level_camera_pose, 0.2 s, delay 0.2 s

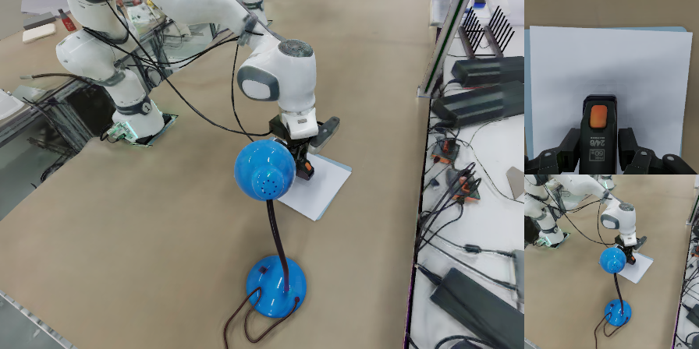R 39 605 542, 0 100 0, -59 0 -81, 38. Camera 648, -9 75 65, 99 12 0
R510651385500600500441500419038

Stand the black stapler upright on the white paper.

R510655386500600500441500419000
